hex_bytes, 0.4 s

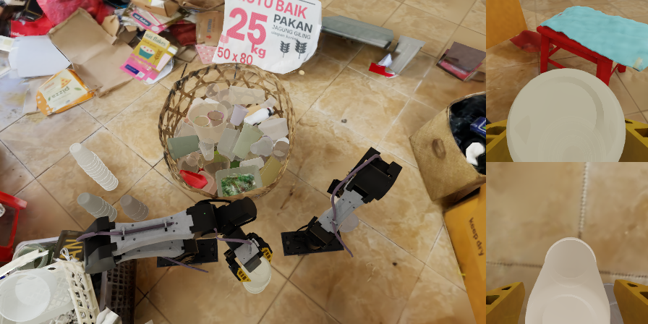R 415 1058 405, 23 90 36, 85 0 -53, 74. L 32 798 81, 57 44 -69, -78 2 -63, 65. Camera 1166, -1 88 47, 100 1 0

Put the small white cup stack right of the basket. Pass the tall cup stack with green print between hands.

80080080080080080034D8007FF7F97EC7F97FC5DB
